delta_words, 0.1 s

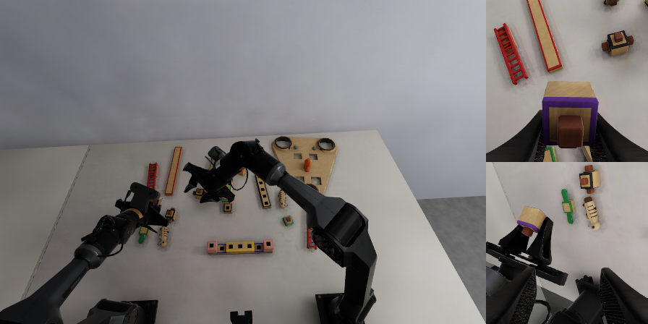R -152 624 377, -68 73 -1, 71 66 -24, 50. L -308 716 386, 4 73 68, 92 23 -31, 31. Camera 887, -2 79 62, 100 3 0

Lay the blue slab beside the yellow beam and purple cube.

R left 2 up 7 away 3 tipleft 1 L right 42 up 11 away 11 tipaway 9 cw 10 tipright 1 close 31
